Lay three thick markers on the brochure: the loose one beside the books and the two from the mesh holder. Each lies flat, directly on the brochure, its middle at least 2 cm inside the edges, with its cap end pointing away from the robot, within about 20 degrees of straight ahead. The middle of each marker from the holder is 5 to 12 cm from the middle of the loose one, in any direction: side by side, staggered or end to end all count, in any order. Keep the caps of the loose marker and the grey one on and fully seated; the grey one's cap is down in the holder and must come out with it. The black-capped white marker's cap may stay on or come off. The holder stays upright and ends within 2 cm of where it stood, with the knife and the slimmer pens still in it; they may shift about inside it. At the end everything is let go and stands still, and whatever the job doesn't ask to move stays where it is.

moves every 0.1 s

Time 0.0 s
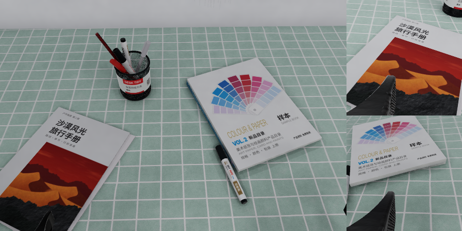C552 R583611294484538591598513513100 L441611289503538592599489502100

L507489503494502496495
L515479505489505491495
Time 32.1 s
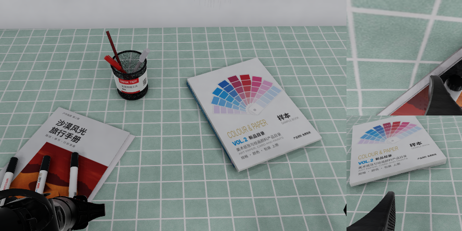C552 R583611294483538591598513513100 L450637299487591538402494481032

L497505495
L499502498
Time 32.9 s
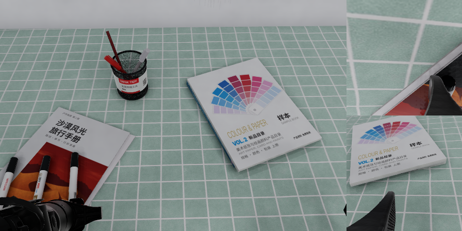C552 R583611294483538591598513513100 L449636298488591540402495482032

L501449503524499484500
L502448503524499483500
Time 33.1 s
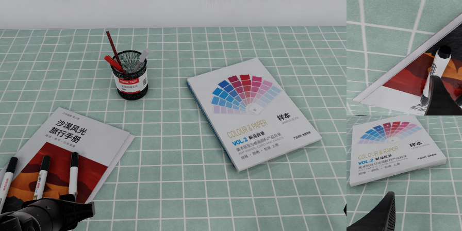C552 R583611294483538591598513513100 L449626299497584555402509482032

L501452502522499485500
L501470500514500490500
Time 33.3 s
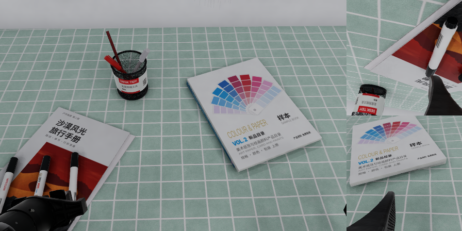C552 R583611294483538591598513513100 L450619299504577564403519483032

L500485499507500495500
L499494499503499498500
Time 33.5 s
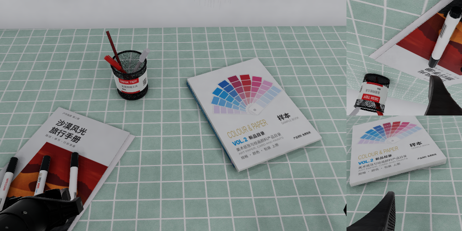C552 R583611294483538591598513513100 L450618299506575566404521484032

L499497500
L499497500
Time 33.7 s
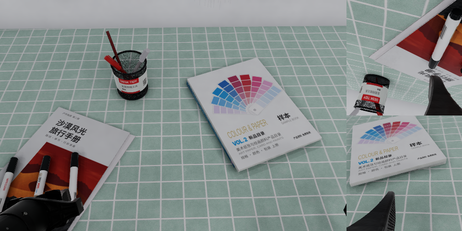C552 R583611294483538591598513513100 L450618299506575566404522484032

L499497501
L499497501
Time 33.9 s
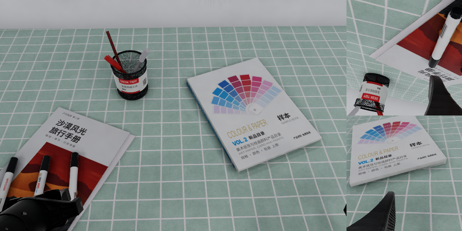C552 R583611294483538591598513513100 L450618299506574567404522484032

L499498500
hold
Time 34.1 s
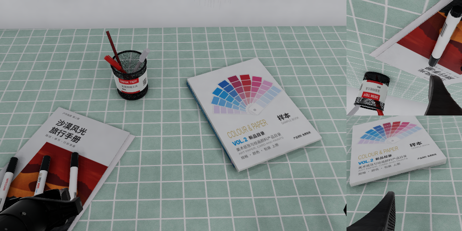C552 R583611294483538591598513513100 L450617299506574567404522484032

hold
hold
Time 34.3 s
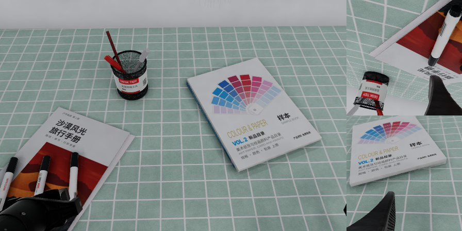C552 R583611294483538591598513513100 L449617299505574567404522483032

hold
hold
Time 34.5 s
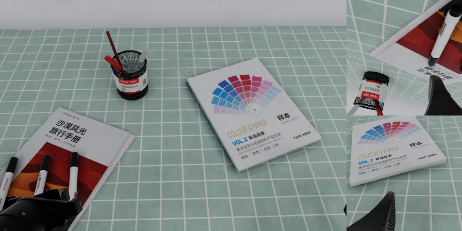C552 R583611294483538591598513513100 L449617299505574567404522483032

hold
hold
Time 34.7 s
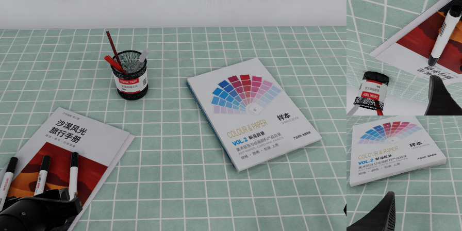C552 R583611294483538591598513513100 L449617299505574567404522483032

hold
hold
